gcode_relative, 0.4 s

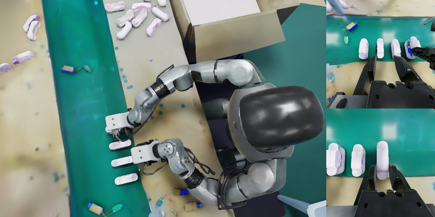R 410 -87 45, 56 4 -83, 6 -100 -1, 25. L 362 32 93, 76 1 -65, 4 -100 3, 39. Camera 266 48 864, -3 -21 -98, -99 16 0

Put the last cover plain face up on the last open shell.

T1 G91 G1 X1.0 Y2.2 Z-8.8 A0.0 B0.0 C0.0 S0.0
T2 G91 G1 X0.0 Y0.0 Z0.0 A0.0 B0.0 C0.0 S40.4
